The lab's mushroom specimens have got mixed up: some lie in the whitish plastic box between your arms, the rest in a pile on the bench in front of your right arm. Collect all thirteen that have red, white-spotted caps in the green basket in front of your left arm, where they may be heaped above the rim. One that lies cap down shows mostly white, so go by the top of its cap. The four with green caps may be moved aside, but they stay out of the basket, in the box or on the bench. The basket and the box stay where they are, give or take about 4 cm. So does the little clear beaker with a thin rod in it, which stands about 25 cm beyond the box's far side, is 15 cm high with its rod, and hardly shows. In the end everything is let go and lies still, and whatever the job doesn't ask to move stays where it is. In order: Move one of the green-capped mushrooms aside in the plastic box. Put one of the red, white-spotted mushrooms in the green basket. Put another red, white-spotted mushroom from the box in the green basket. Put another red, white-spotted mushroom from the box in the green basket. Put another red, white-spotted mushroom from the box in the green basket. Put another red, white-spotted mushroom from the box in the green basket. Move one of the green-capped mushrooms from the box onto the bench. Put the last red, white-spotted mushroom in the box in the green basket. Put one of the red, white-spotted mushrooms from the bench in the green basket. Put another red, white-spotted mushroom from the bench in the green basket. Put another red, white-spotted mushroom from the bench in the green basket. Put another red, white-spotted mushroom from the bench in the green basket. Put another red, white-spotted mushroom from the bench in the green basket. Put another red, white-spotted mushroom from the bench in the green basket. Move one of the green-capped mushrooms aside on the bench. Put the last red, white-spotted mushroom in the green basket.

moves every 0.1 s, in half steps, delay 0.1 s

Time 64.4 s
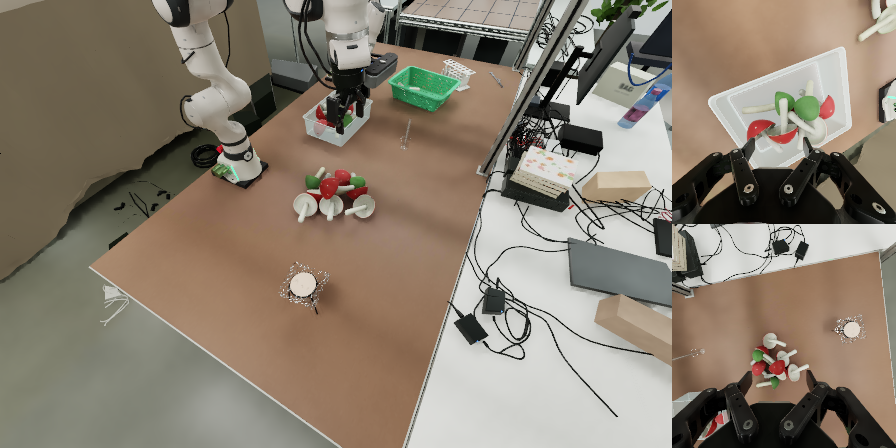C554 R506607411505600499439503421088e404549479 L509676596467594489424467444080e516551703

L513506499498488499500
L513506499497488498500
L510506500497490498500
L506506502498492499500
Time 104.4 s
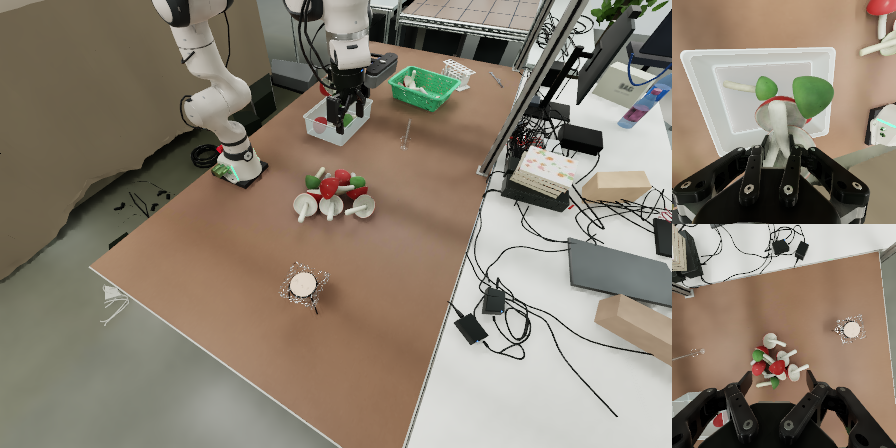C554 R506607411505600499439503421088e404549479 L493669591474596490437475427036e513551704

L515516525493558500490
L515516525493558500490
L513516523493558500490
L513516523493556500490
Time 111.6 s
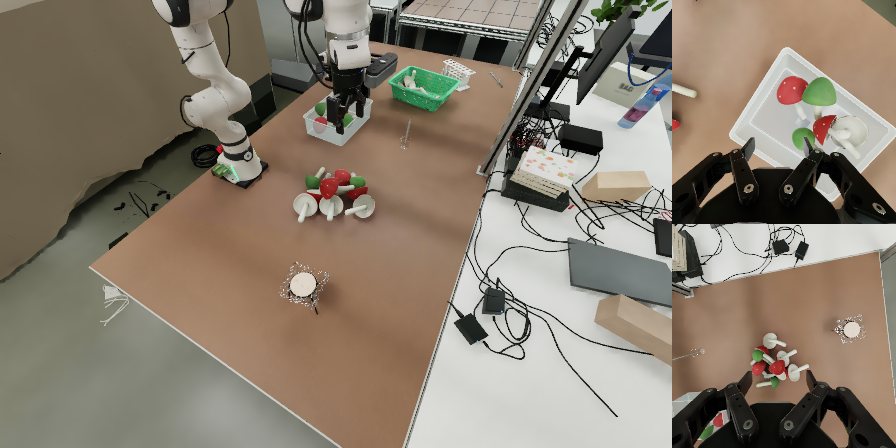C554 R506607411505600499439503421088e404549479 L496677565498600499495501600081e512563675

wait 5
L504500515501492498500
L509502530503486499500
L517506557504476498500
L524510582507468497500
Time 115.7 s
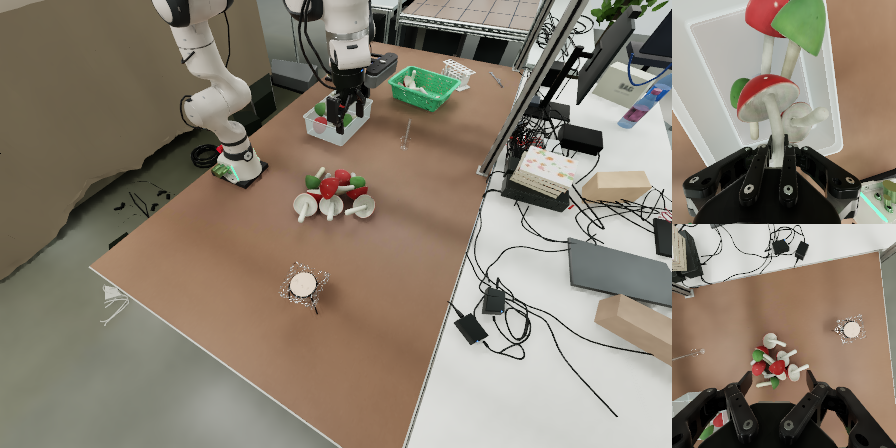C554 R506607411505600499439503421088e404549479 L510687606500599511433492574020e514553698

L539368521
L545390523
L537430520504504501490
L526460515506506499490
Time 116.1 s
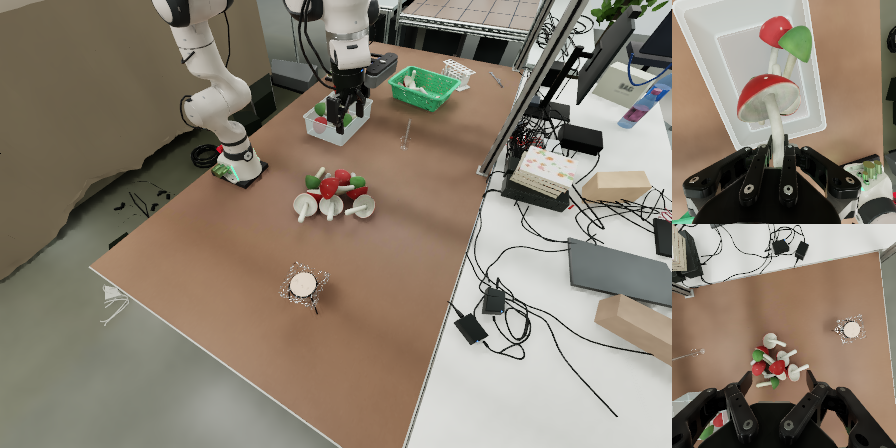C554 R506607411505600499439503421088e404549479 L514670608499599510431492572020e515550708

L517482511506506499490
L512490508506506499490
L512490508506506499490
L512490508506506499490
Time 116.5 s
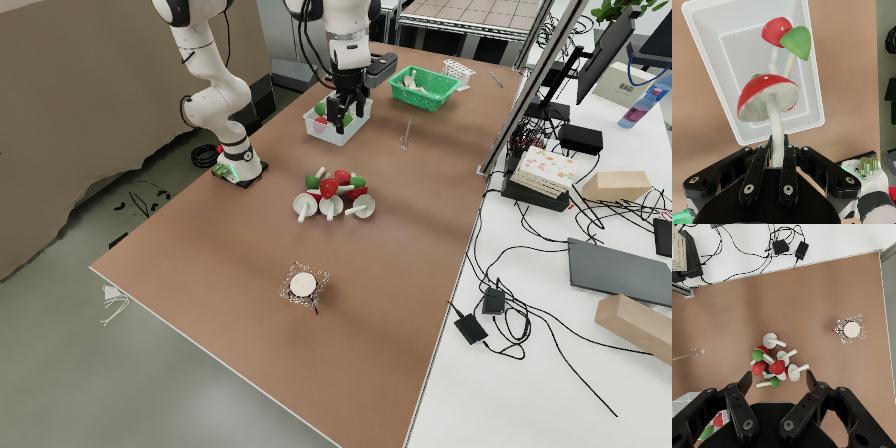C554 R506607411505600499439503421088e404549479 L515669609499599511431491572020e515550710

L511490505504506498490
L510490500
L506494499
L503496499
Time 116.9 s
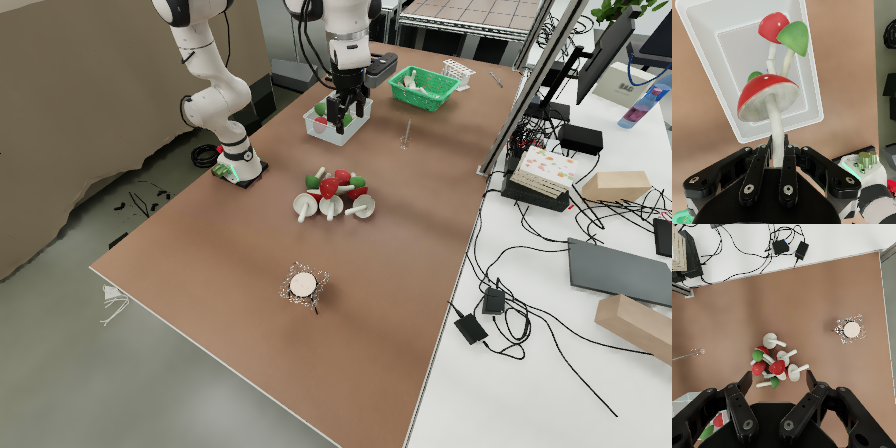C554 R506607411505600499439503421088e404549479 L516668609500599513433491574020e515550710

hold
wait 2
L515500506500494500490
L529498510498486499490
L554496520498476499490
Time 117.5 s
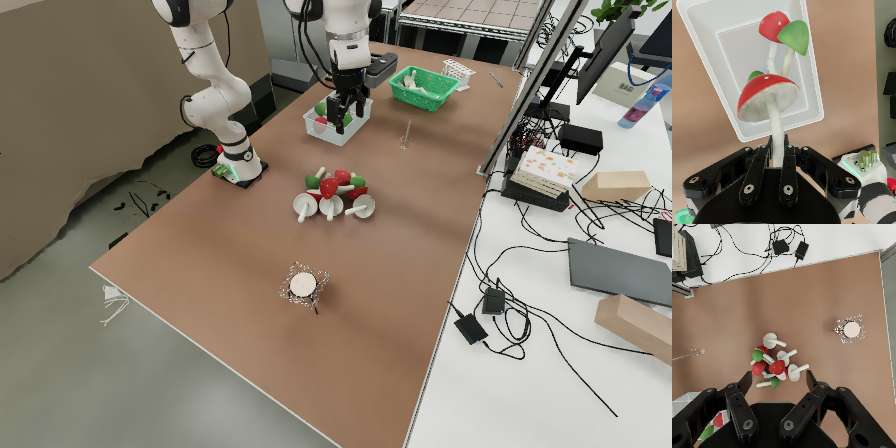C554 R506607411505600499439503421088e404549479 L518668609500599513432491573020e515550710

L570496528497466498490
L581496538498460496490
L582496543498456496490
L581496545498454496490
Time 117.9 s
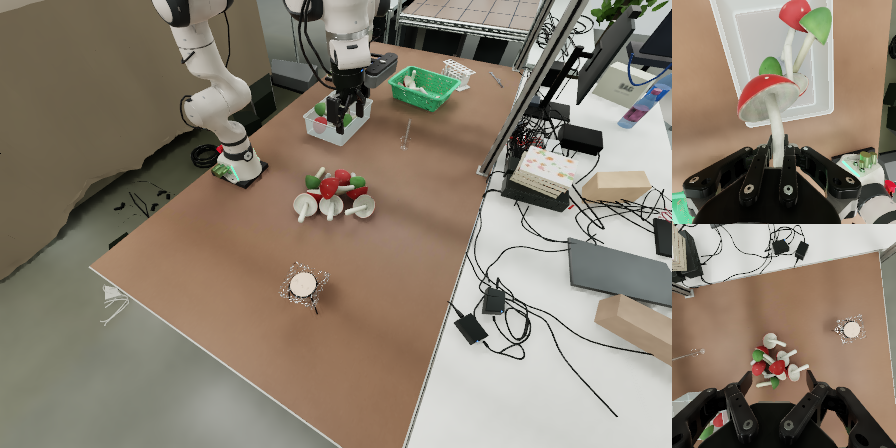C554 R506607411505600499439503421088e404549479 L530667612499599513422491562020e517550712

L579496544496454495490
L577498543496454495490
L576498542496454495490
L576500542496454495490
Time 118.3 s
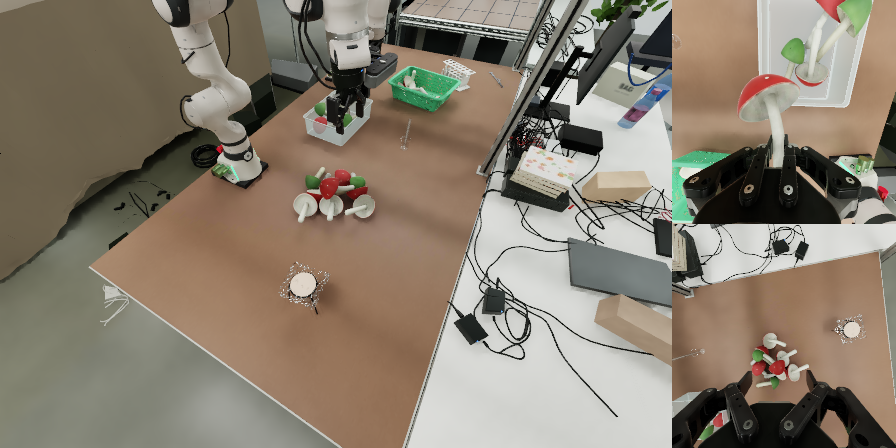C554 R506607411505600499439503421088e404549479 L544666617498599512411493545020e518549716

L577500540495452497490
L576502537495452497490
L577502536495452494490
L577502533495452494490
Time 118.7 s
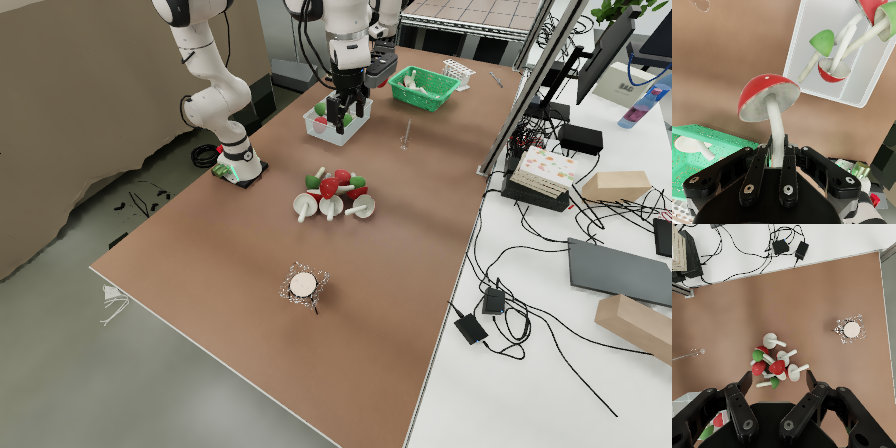C554 R506607411505600499439503421088e404549479 L557665623496599511403494525020e519549718

L577502533495452494490
L576504530495452494490
L579504527493450493490
L581504523493452493490
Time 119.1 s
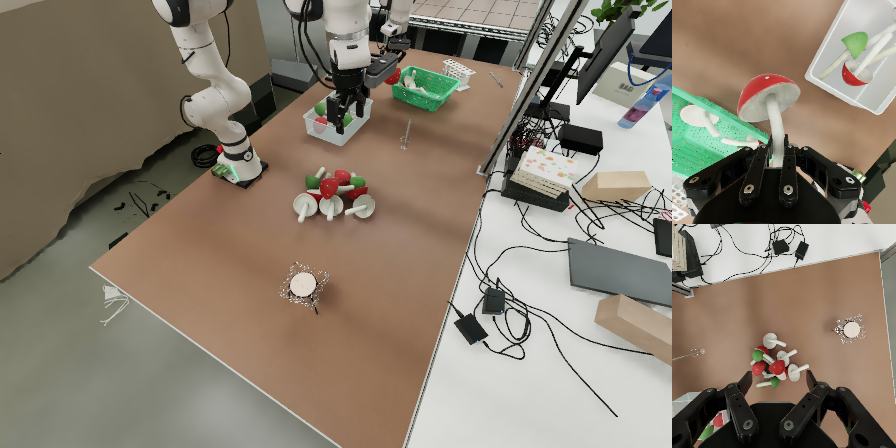C554 R506607411505600499439503421088e404549479 L570665629495599510400495503020e520549719

L583504520493454493490
L585504517493456493490
L589504515493456493490
L590506513495456494490
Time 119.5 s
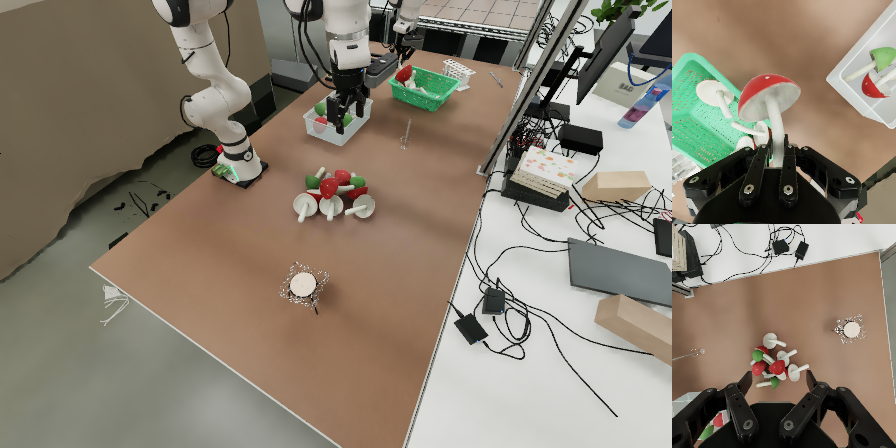C554 R506607411505600499439503421088e404549479 L583664635495600507401496483020e522550720

L593508512496454492490
L594512511496454492490
L595512509496454492490
L595514509497454493490
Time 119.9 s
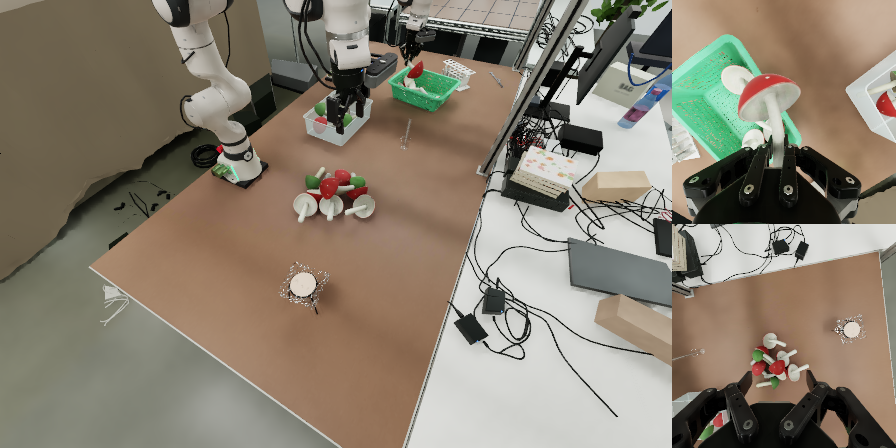C554 R506607411505600499439503421088e404549479 L596664640496600505407498464020e524550718

L596512508497454493490
L598514506496454492490
L598514506495452494490
L596514505495452494490
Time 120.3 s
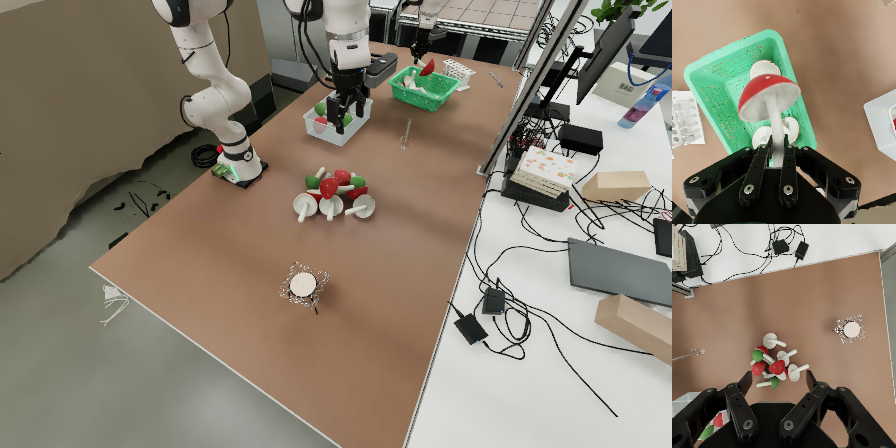C554 R506607411505600499439503421088e404549479 L609665645497600504416500446020e528550715

L596514505493452496490
L597518503493450496490
L597524503493448496490
L591540501495450494490
